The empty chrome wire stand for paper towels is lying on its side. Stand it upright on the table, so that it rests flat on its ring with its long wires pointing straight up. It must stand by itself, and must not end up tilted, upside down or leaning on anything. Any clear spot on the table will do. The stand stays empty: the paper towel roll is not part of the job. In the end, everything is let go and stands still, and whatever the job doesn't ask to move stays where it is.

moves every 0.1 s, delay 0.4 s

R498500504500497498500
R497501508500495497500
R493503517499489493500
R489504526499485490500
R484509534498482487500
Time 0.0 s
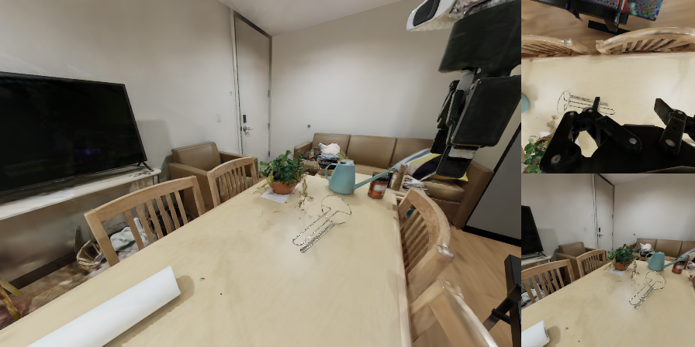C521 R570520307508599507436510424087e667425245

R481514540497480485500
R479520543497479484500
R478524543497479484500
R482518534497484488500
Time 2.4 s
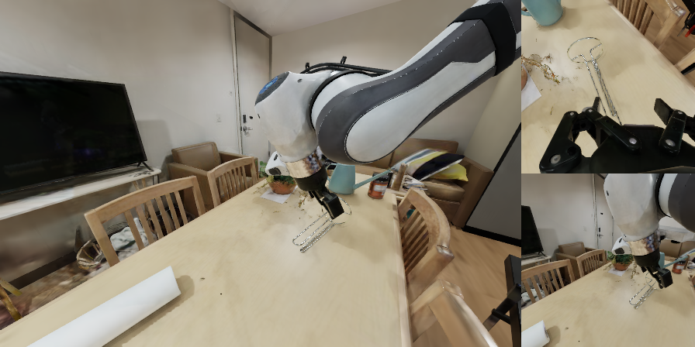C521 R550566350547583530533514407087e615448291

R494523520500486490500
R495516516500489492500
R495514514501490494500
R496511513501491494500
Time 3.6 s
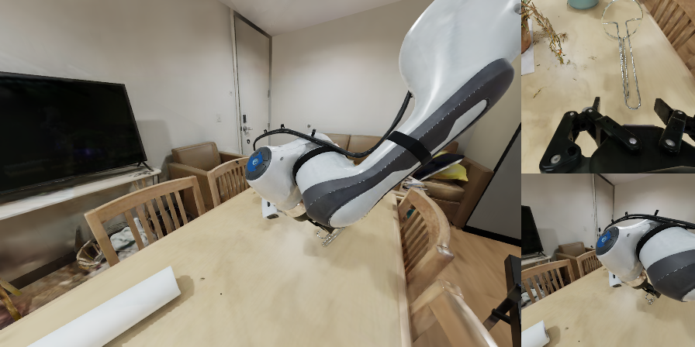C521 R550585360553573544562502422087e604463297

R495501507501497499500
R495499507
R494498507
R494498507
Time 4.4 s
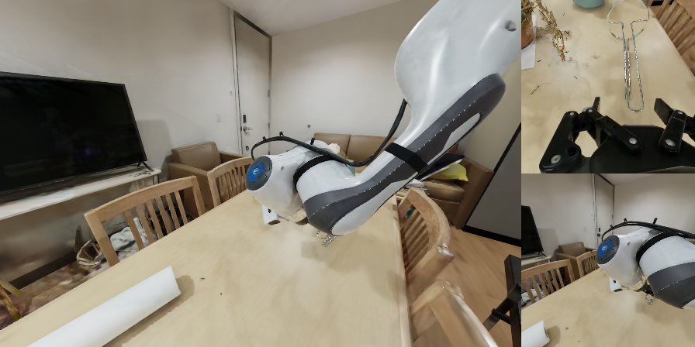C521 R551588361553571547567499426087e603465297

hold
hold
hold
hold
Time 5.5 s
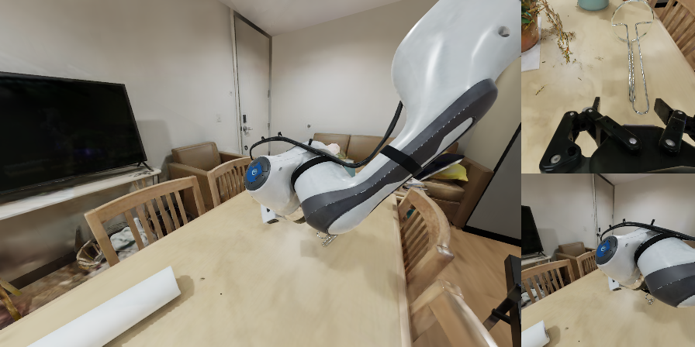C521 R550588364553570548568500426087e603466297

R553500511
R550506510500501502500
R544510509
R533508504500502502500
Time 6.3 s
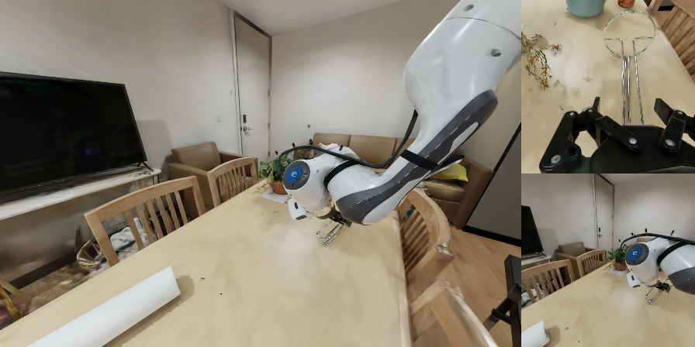C521 R572594376553570548568498427087e610462302

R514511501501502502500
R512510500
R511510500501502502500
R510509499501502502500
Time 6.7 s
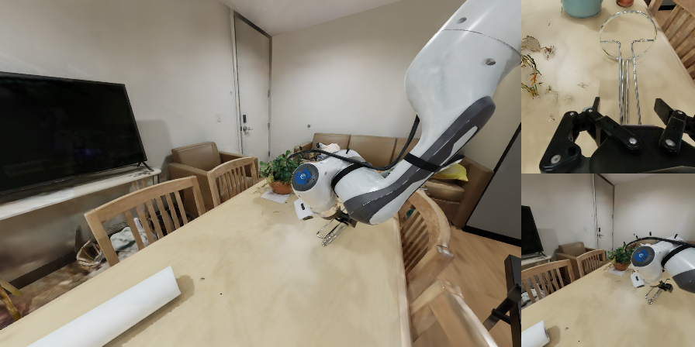C521 R577597378553570548568498427087e611462304

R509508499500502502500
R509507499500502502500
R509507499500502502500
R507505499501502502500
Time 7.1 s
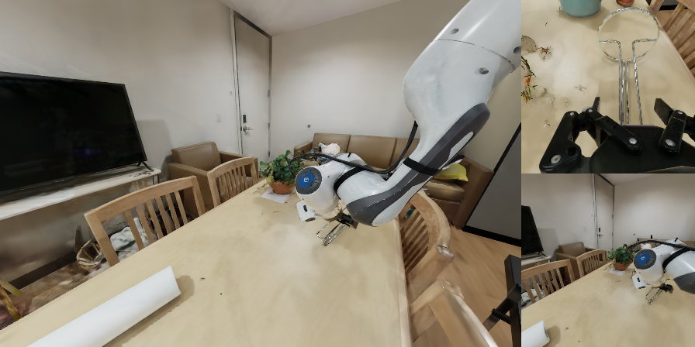C521 R580600380553570548568498427087e611463305

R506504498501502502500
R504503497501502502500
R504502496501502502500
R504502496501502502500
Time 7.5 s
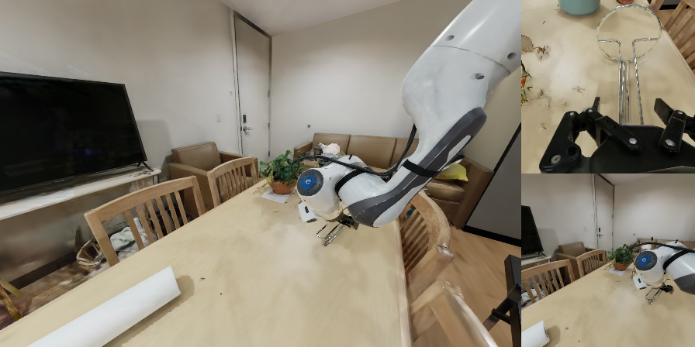C521 R581601381553570548568498427087e611464306

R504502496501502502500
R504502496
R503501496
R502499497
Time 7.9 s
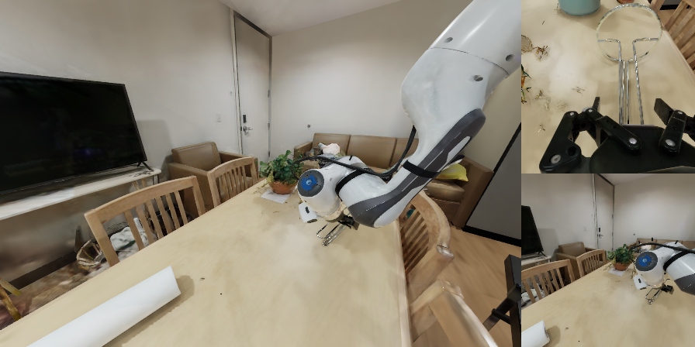C521 R581602381553570548568499427087e611464306

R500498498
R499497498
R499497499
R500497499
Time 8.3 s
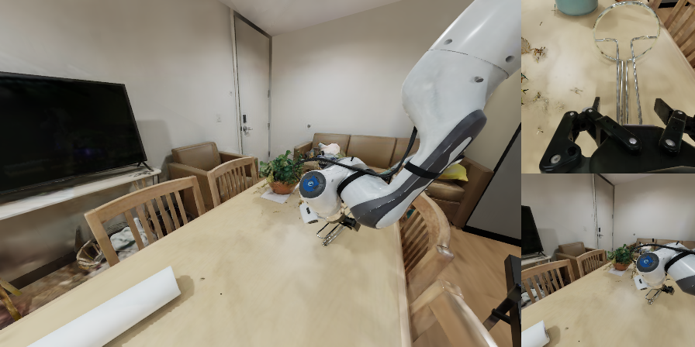C521 R582603380553570548567500426087e611464306

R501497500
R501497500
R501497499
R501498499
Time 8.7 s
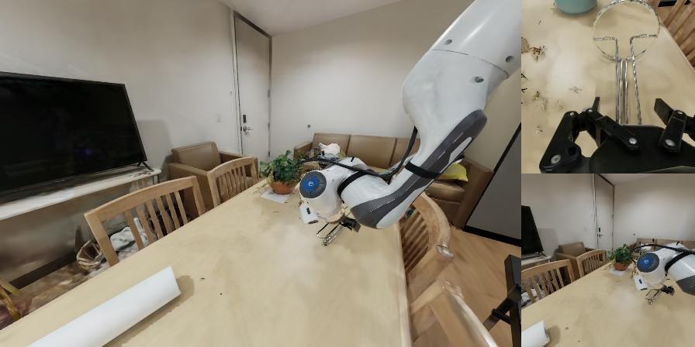C521 R582603380552571548567500426087e611464307

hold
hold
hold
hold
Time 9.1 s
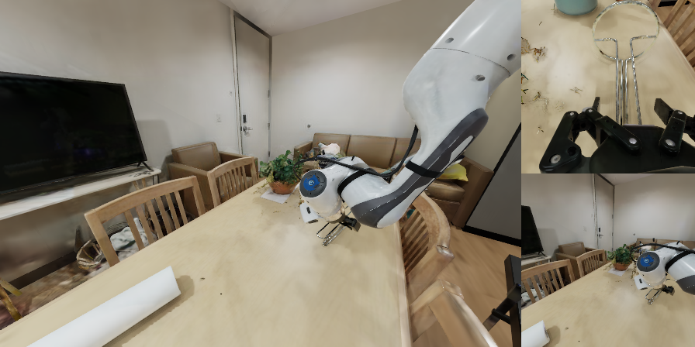C521 R582602380552571548567500426087e612464307

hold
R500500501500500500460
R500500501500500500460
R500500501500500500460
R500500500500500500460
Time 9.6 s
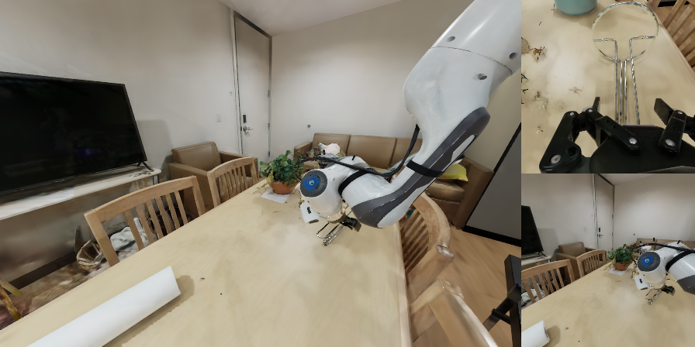C521 R582602380552571548567500426087e612464306

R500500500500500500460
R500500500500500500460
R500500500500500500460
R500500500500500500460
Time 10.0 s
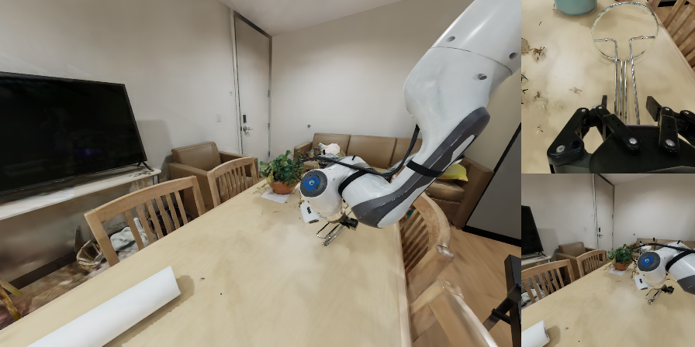C521 R583602380552571548567500426066e612464306

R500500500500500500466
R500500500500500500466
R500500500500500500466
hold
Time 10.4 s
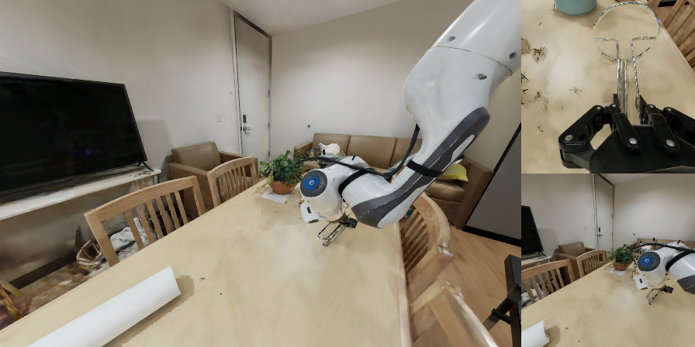C521 R582602380552571548567500426033e612463306

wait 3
R500491500499500501490
R499482500497500502490
R499470499493500507490
R498460498489500512490
R499455496484500516490
R501453494482500519490
R501457492481500520490
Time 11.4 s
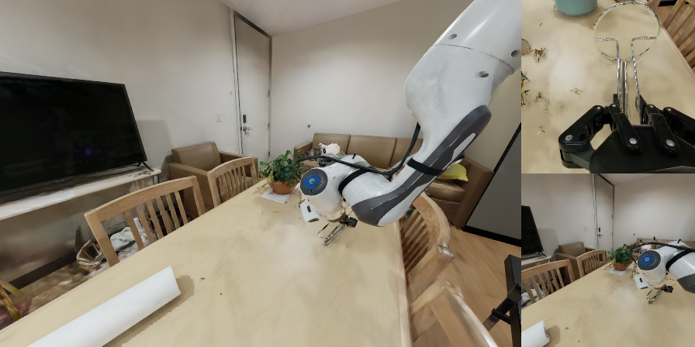C521 R582601380552571548567501426033e612463306

R500461491481499521490
R498467490481499521490
R497471490481499521490
R495475492481499521490
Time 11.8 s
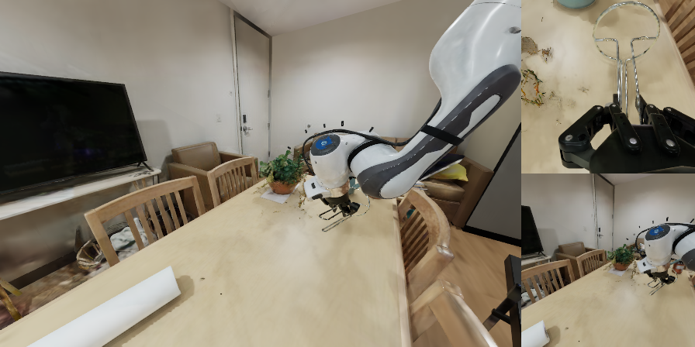C521 R581591381542583538567501425033e622453306

R494477493482498522490
R493481495482498522490
R493483496483499523490
R492486497483499523490
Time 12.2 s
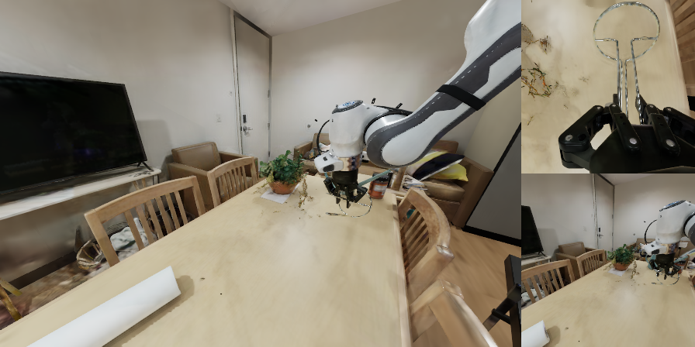C521 R581580379521596517566499425033e636444305

R491488498483499523490
R491491498482499523490
R489495498481499523490
R487499500480499523490
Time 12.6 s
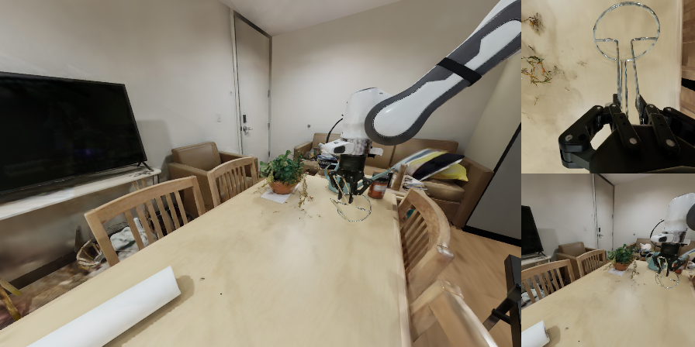C521 R581575377500600498566498425033e645442306

R484501504480499524490
R483503506480499525490
R482505508481500526490
R483503509485500521490
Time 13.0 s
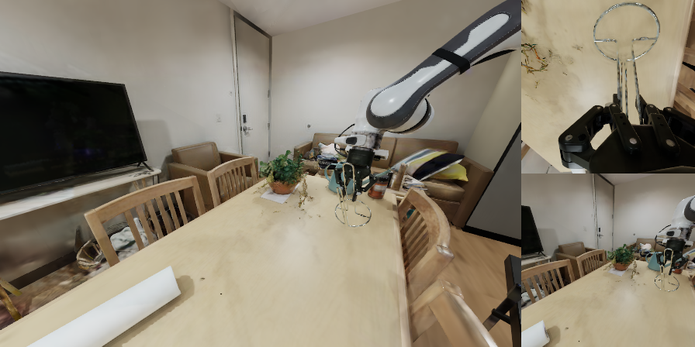C521 R582573374481596481566499425033e654443309

R483503510487500519490
R482502509487500519490
R482499509489500517490
R484499509491501515490
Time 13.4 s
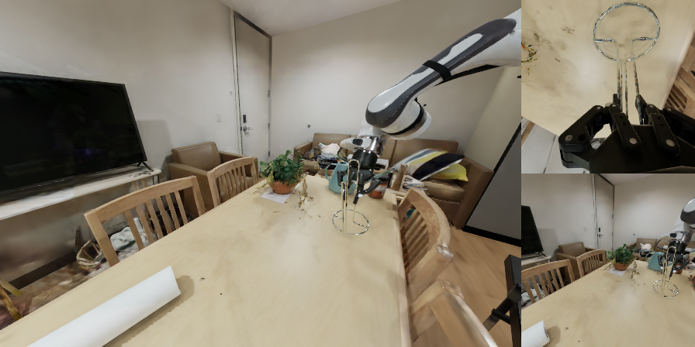C521 R582575373464586464567497426033e661449316

R486497510494501511490
R487495509496500509490
R488493508497500507490
R489492508498500507490
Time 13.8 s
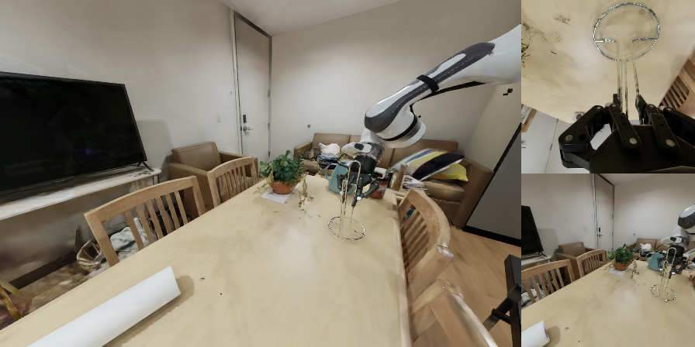C521 R581577373455578456567497426033e665455322

R490492507498500506490
R490493507498501506490
R492495507498501505490
R495498505498500503490
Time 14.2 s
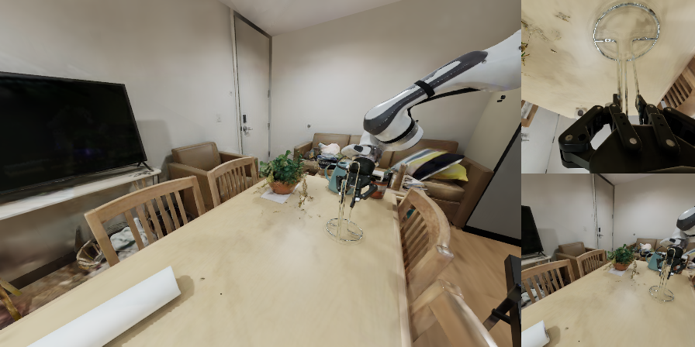C521 R580578373451574454567498426033e667459324

R497500502
R498501501
hold
hold
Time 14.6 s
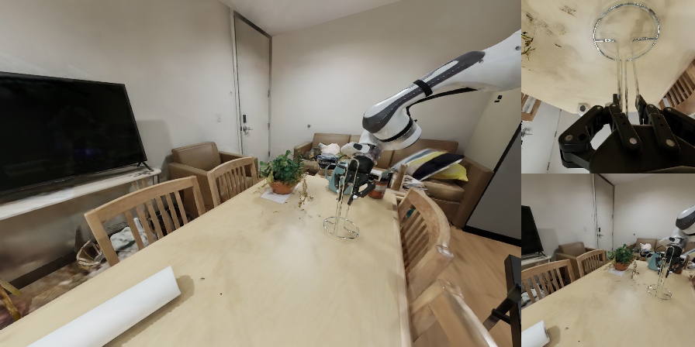C521 R578576375448571453567499426033e667460325

hold
hold
hold
R502500499
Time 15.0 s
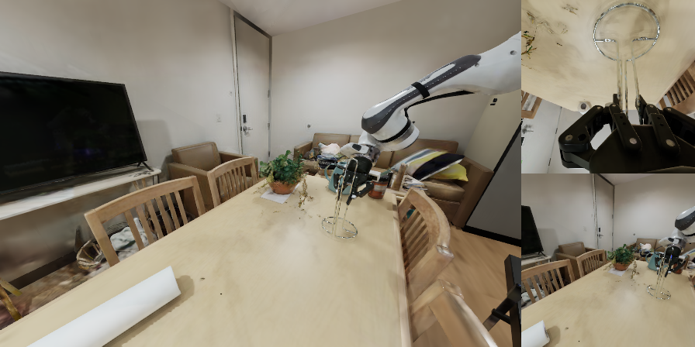C521 R577576376447570452567500426033e667461326

R503500500
R503500500
R503503500501501499490
R503505500
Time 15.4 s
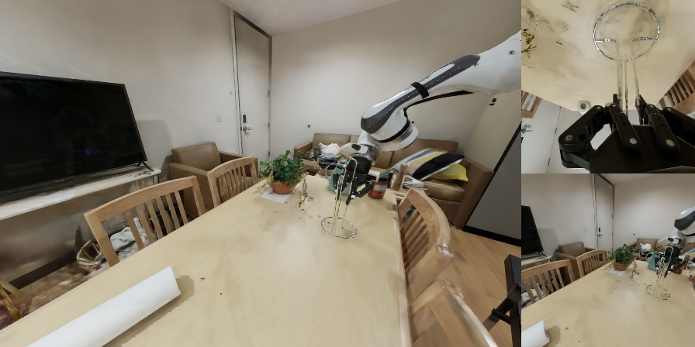C521 R577576375447570452567500426033e667461326

R503510500503501498490
R502514500504501497490
R502515499504500497490
R501516499504500498490
R502517499504500498490
R502517500504500498490
R503517500503500498490
R502518500503500499490
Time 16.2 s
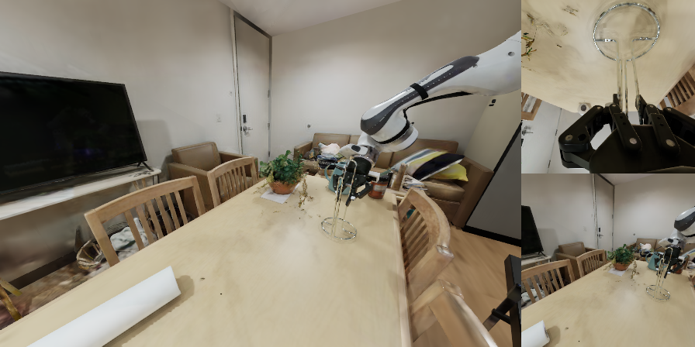C521 R577578375448571453567500426033e666462326

R502516500503500499490
R502515500503499499490
R502513500503499499490
R501511500503499499490
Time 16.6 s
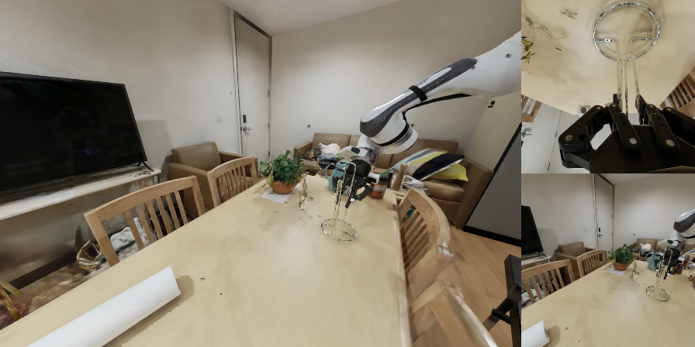C521 R577580375448572453566500425033e666462326

R501510501503499499490
R501510501503500499490
R502509500
R502507500
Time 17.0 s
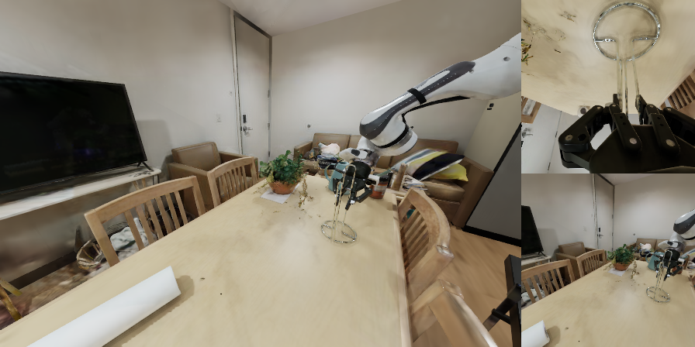C521 R577581375448571453566500425033e666463327

R502507499
R502507499
R502507499
R502507499
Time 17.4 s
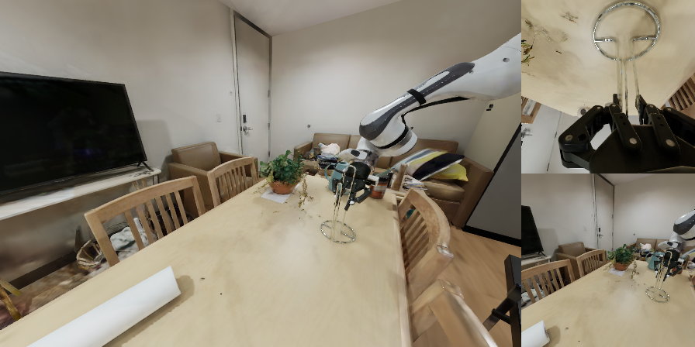C521 R577582375448572454567501425033e666463327

R502507499
R502507499
R502507499
R502507499
R502507499
R502505499501500498540
R502504499501500498540
R502502499501500499540
R501499498500500499540
R503495501500500499538
R506491503500500499530
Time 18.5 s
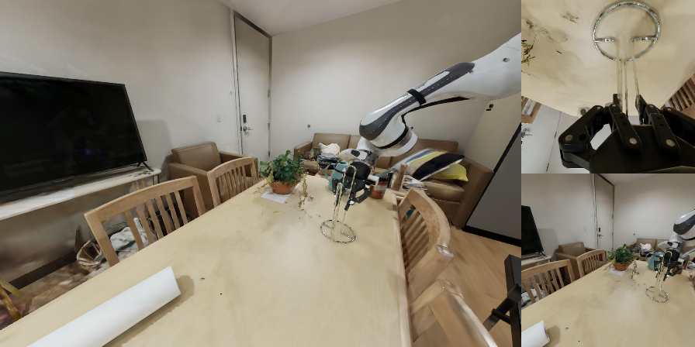C521 R577582376448573455567501426037e666463327

R510484506500500499521
R514477510500500499512
R519467514
R523460514
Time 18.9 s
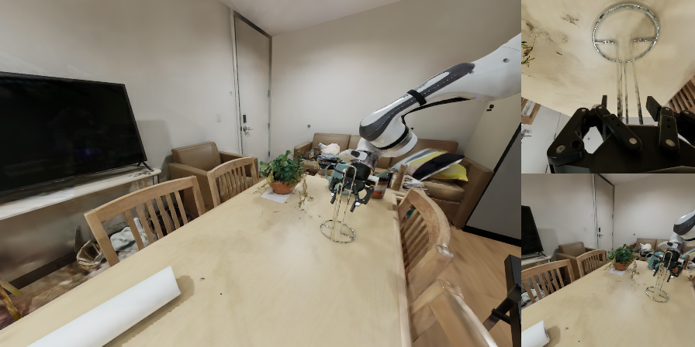C521 R577583376449573455567501426071e666463327

R525453514
R524450514
R520453511
R516457507
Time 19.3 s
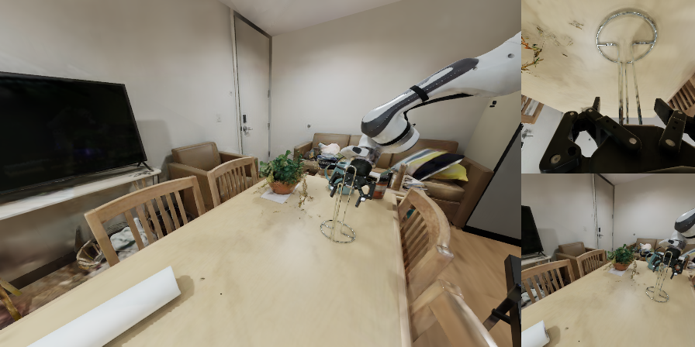C521 R579580378448574457566502425087e666462326

R511466503497500500500
R507474500496500500500
R504481497496501500500
R502486496496501500500
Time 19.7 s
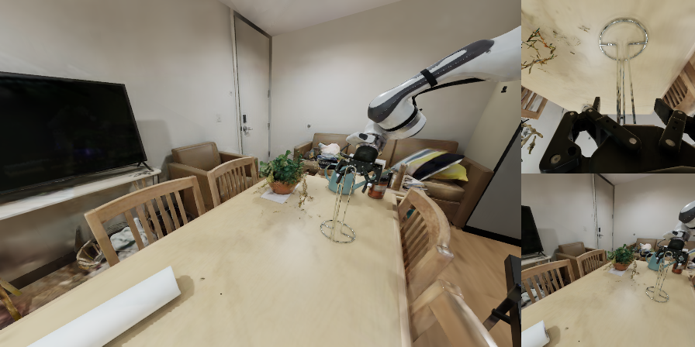C521 R586568385449574457567503426087e668457323

R501488496496501500500
R501488496496501500500
R501488496496501500500
R501488496497501500500
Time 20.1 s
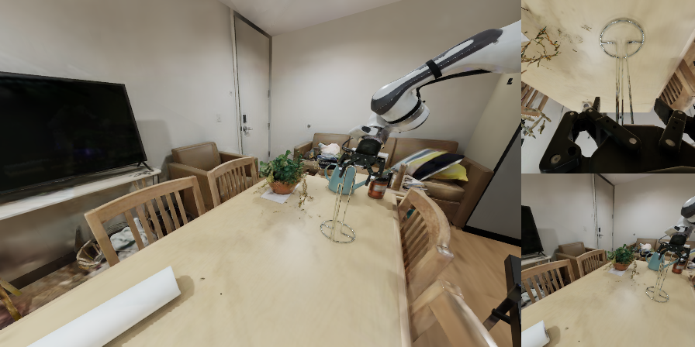C521 R588563386449575457567503426087e669455321

R501490498
R502492499
R501496499
hold
hold
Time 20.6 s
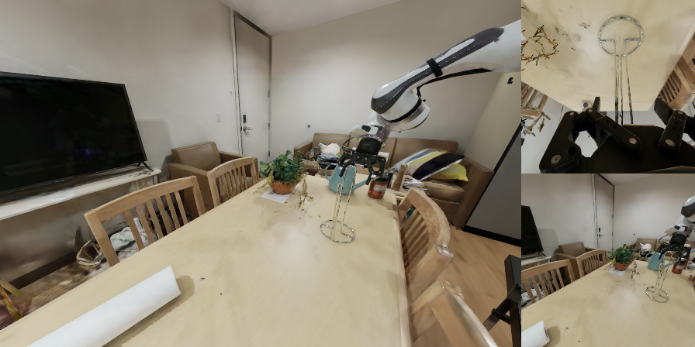C521 R588561386449574456567502426087e669455321

hold
hold
hold
hold
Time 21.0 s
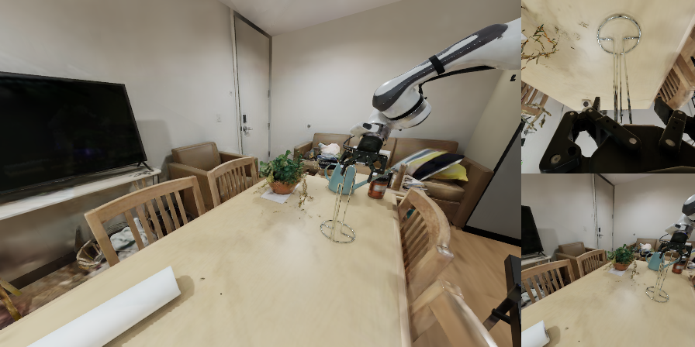C521 R589560385449574455567501426087e670454321

hold
hold
hold
hold
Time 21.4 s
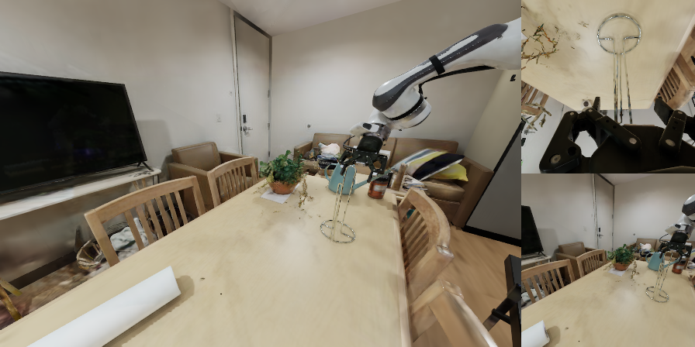C521 R589560385449574455567501426087e670454321

hold
hold
hold
hold
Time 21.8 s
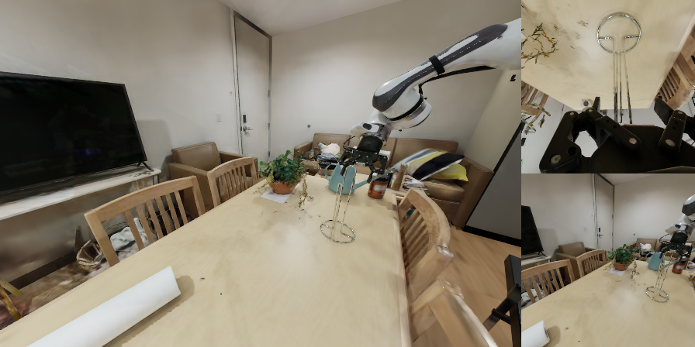C521 R588560385449573455567501426087e670454321

done
